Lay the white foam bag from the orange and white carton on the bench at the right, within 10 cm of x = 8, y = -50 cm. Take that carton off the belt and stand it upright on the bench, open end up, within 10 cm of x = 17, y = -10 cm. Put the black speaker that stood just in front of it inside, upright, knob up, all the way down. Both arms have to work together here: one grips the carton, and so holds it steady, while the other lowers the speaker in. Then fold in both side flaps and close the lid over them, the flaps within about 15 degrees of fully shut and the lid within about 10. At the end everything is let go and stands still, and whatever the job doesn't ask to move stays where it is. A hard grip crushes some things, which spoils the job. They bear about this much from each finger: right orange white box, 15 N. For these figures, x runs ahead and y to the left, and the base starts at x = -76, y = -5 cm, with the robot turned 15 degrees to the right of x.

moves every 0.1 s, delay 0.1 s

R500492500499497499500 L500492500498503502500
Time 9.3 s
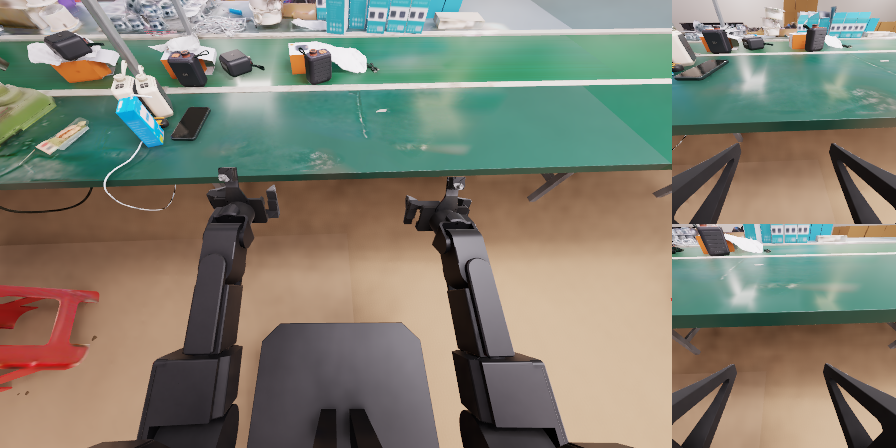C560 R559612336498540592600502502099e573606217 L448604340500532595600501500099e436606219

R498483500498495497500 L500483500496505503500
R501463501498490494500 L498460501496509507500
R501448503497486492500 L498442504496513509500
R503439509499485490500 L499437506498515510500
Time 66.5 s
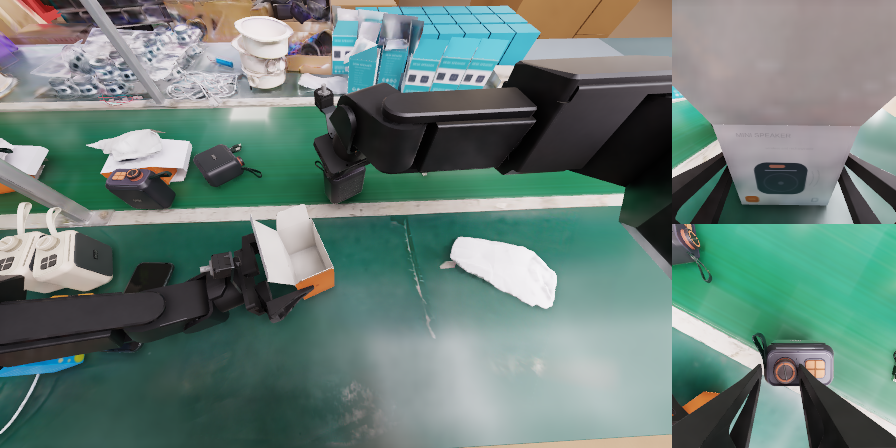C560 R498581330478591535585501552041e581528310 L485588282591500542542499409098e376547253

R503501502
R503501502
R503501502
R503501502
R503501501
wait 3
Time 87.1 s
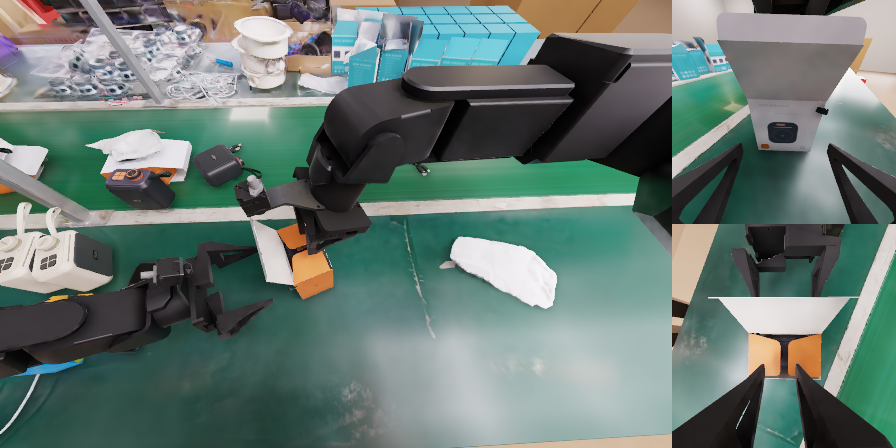C560 R491568285463591480459503591035e586522309 L467581275588525540542497409091e367525240

R533478508503499501500 L511462503500502509495
R535484507 L521470502498503506495
R521486505 L517476501501503502495
R520486506 L522478501501503501495
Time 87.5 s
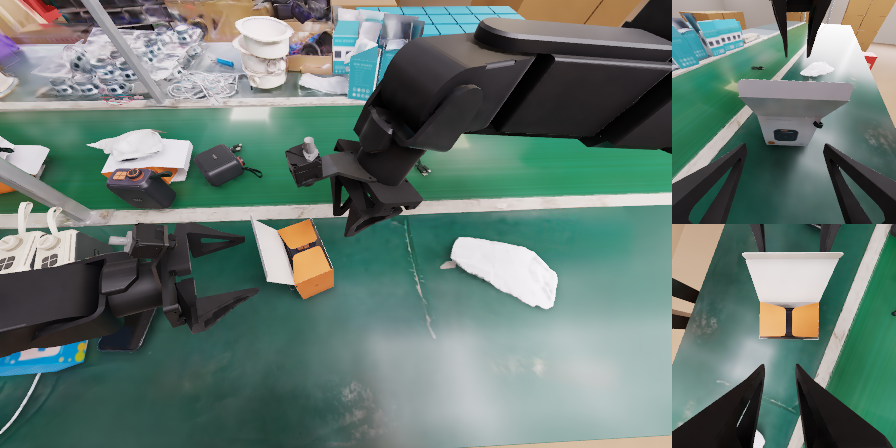C560 R504563288463591481460502592035e599516303 L468572276584539538542499409084e365516235

R526484504 L525484504497502506495
R535483510e535480476 L532477506499504506495
R522486508502501501500e522482484 L525479501501505502495
R521487506 L524484500500505501495
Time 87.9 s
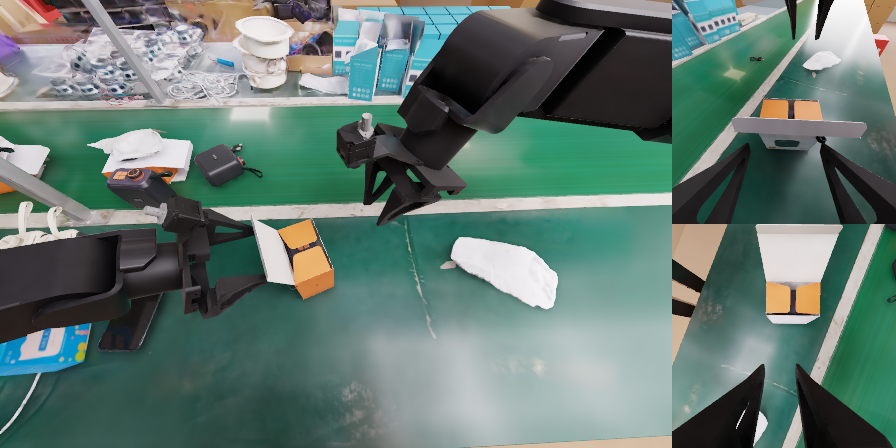C560 R514559291462591482460501592035e609512296 L475570280578551536542500409076e367521242

R527489504 L522493502497502506495
R534487511 L530489503499504505495e515530539
R522488511502503500500 L524487498500505502495e512522526
R517489508 L522491499500504501495
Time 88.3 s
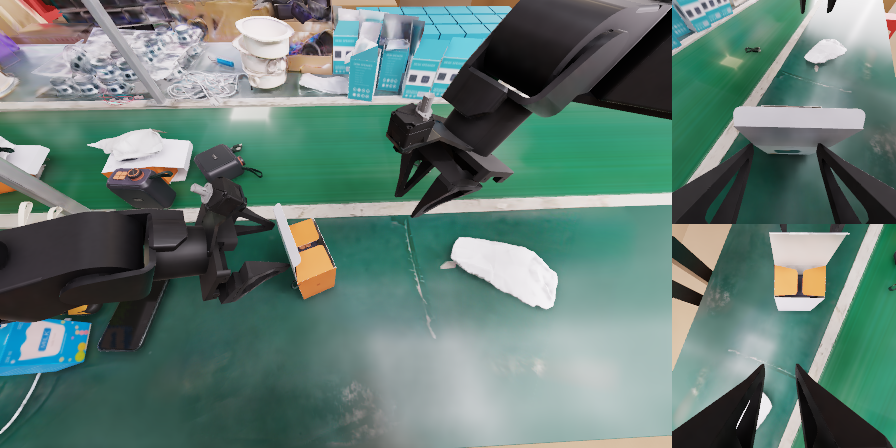C560 R525557292462591481459502591035e617509290 L481570283572561533541501409068e371528253

R517488506 L519498499497502504495
R519488508 L524496499498504502495
R513490508 L520493499500504501495
R505492504 L514497499500503500495
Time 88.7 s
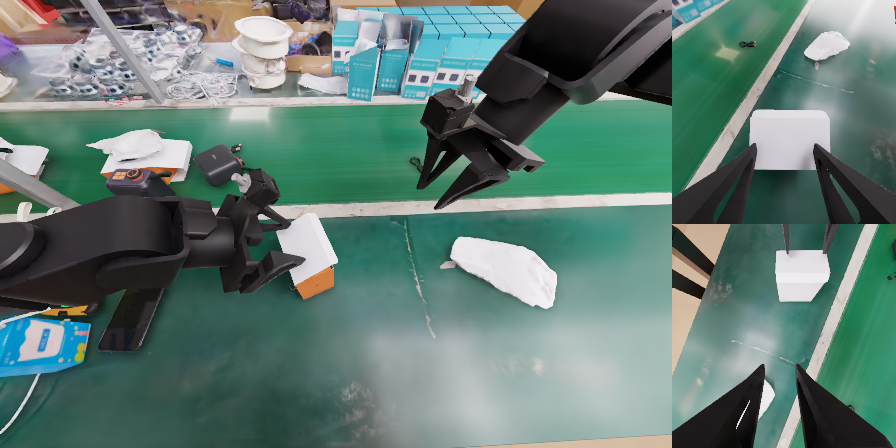C560 R531555293463591480458503591035e621507285 L485572284566568531542500409061e375534261

R500493503e501488497 L512500498501503498495
R499493502e500488498 L509503499501502499495e506513505
R501494503 L508505499500501499495
R500496502 L508503501500501498495
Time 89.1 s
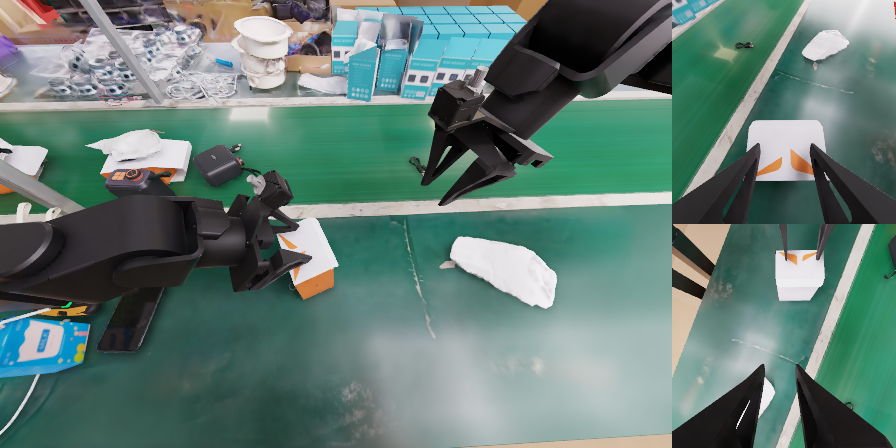C560 R531554294462590480459502591035e622505285 L487573283567568530541500409053e378536264

R500496502 L506502501500501499495
R500496502 L505504501500500499495
R500497501 L505505499
L504503499
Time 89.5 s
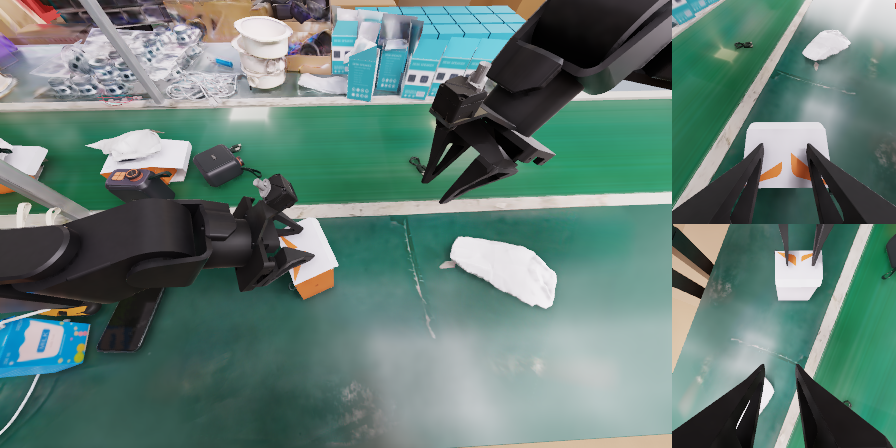C560 R531553294462591481458501591035e622505284 L487574284568567531541500409046e378538264

L504501499
L504500499
L504500499
L504500498
L504500499
L504500498
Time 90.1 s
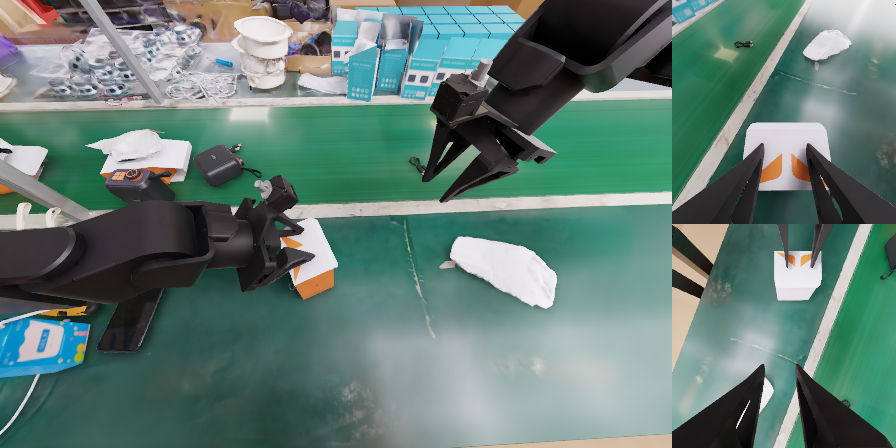C560 R531553294462591482458501591035e622505284 L488575284568567530541500409046e378539264

L502500499
hold
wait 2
L499494499
L497488498
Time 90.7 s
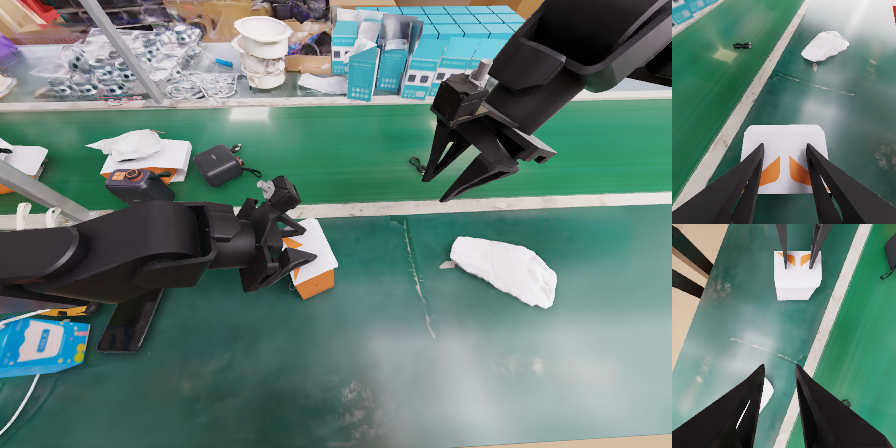C560 R531553294462591482458501591035e622505284 L488575284568567529540499409046e378538264

L490474496
L484461494503501499500
L474464493505500500500
L482478494504500500500
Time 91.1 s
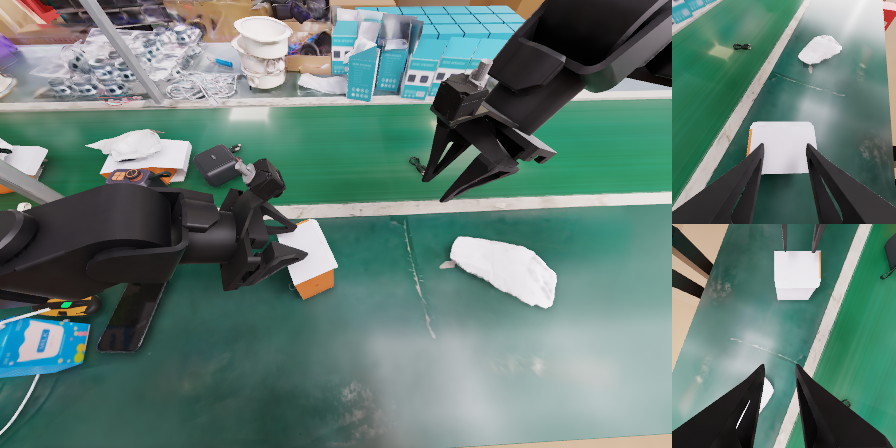C560 R531553294462591482458501591035e622505284 L483565282568568528539498408046e375533260

L492486497
L490492490e491486478
R500498498 L491488490
R500498497e501501501 L489486498
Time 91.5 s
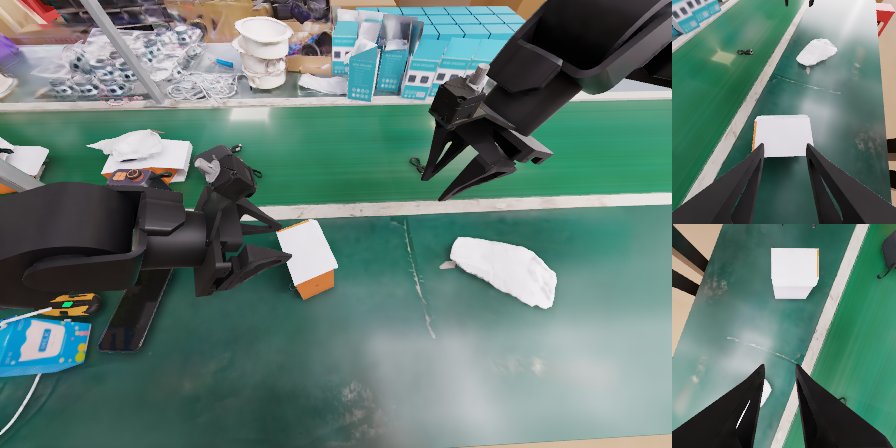C560 R531553295462591484459499591035e622505284 L479564280568568528540498408046e371529252

R500500497e501499501 L499481499e498490495
R499501497 L497486494e497486490
R499495497e500494500 L498481495e496489489
R500495497 L492483497e495483485
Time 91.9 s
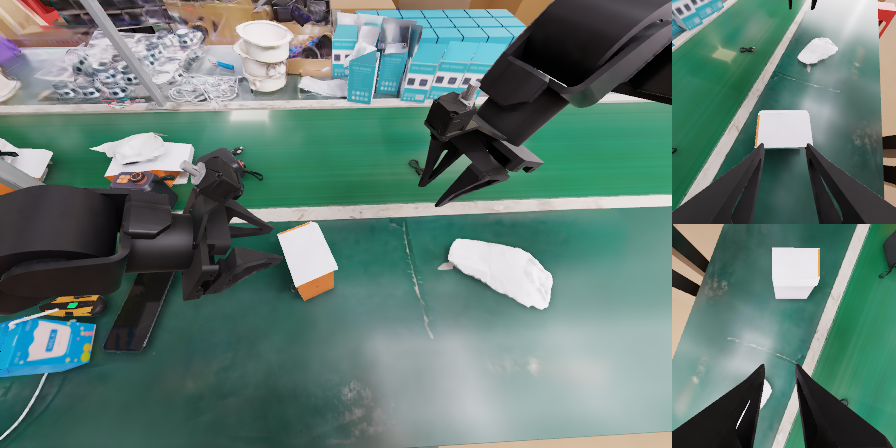C560 R537561295462591483459500591035e628512285 L483569280568567528540499408046e375533249

R500498497 L494482497
R499499498 L494489499
R499499497 L499490497
R499498498 L500492497
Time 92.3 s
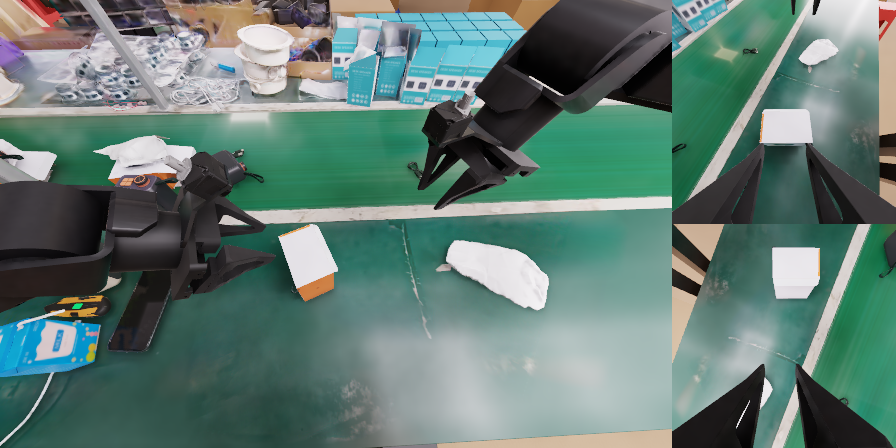C560 R537563295462591483459500591035e628513285 L481567280568567529540499408046e374534246

R499500498 L500496496
R499501498 L502496497
R499501498 L503496497e500494502
L503495497e500491503
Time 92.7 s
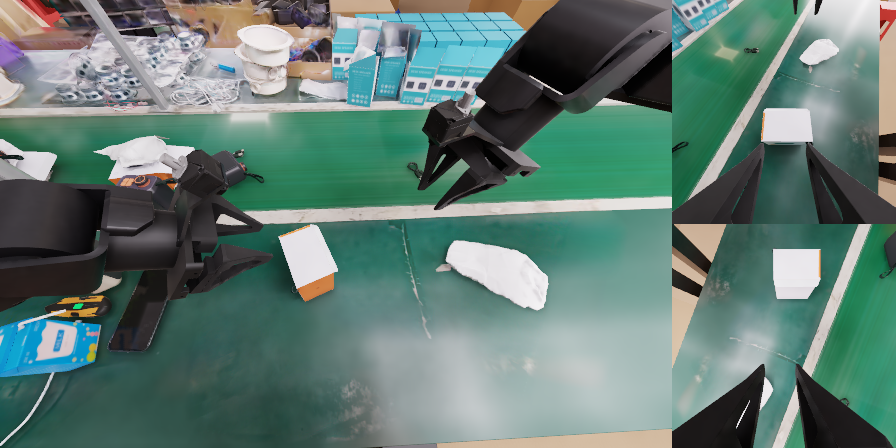C561 R529563296462591483460500591035e620514285 L474568281568568529540499408046e366535246

L501496497e499490502
L499498498
L498499499
hold
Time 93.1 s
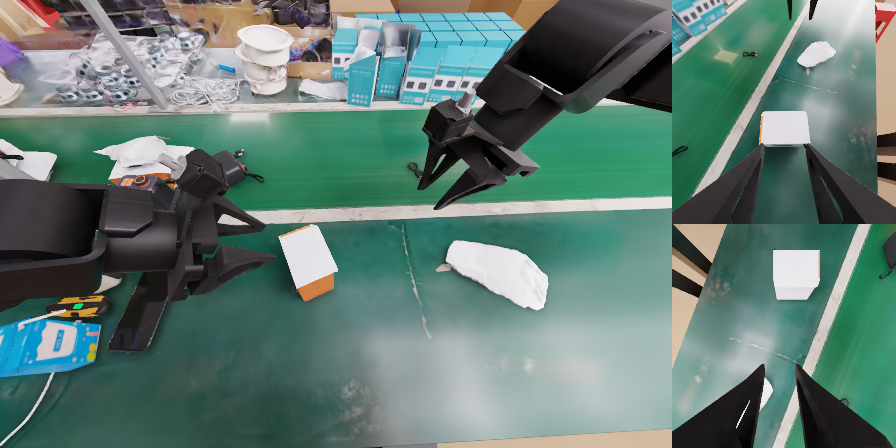C561 R529563296462591483460501591035e620514285 L474567280568567529539500408046e366535247

Le499493502
Le500491503
Le500491503
Le500491503
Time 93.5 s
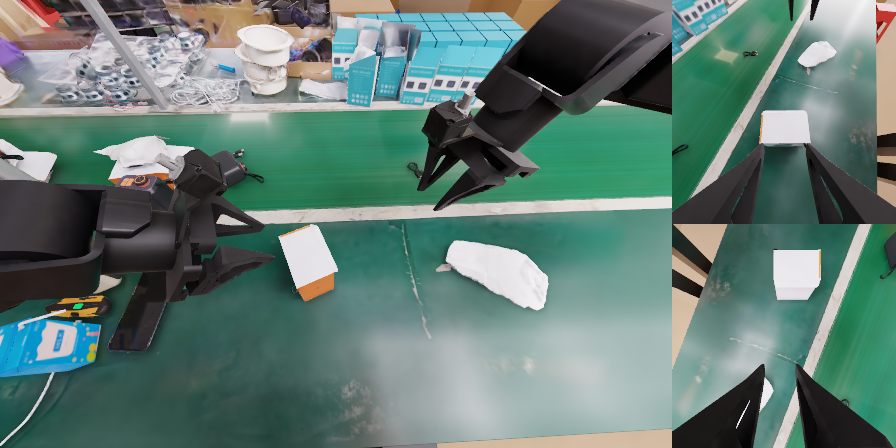C561 R529564295462591483460501591035e620514285 L474567280569567529539500408046e366536246

Le500491503
Le499491503
Le499490503
Le499490503
Le499490503
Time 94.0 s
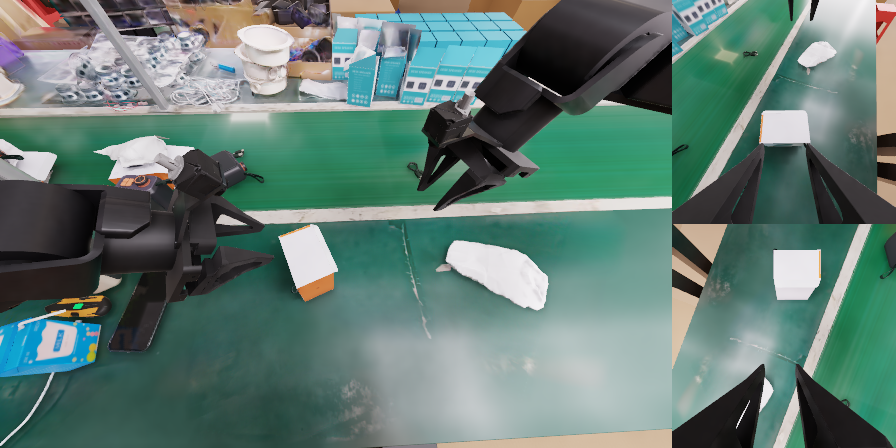C561 R529564295462591483460501591035e620514285 L474567280568567529539500408046e366536246

Le499490503
Le499490503
Le499490503
Le499490503
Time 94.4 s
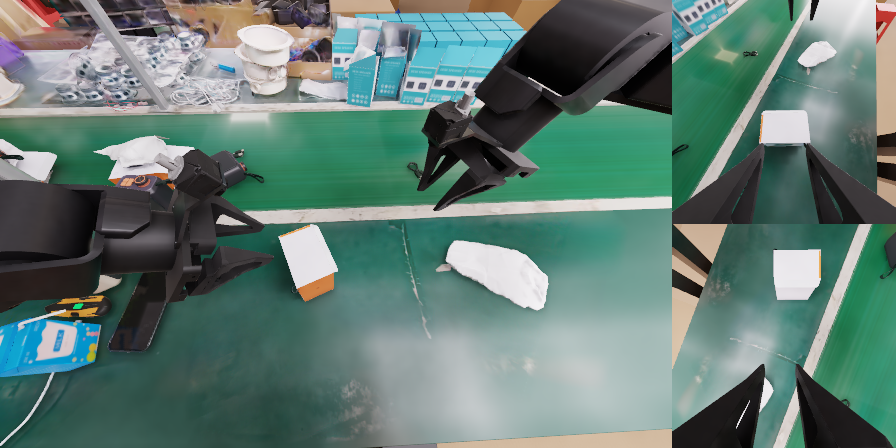C561 R529564295462591483460501591035e620514285 L474567280568567529539500408046e366536246

done
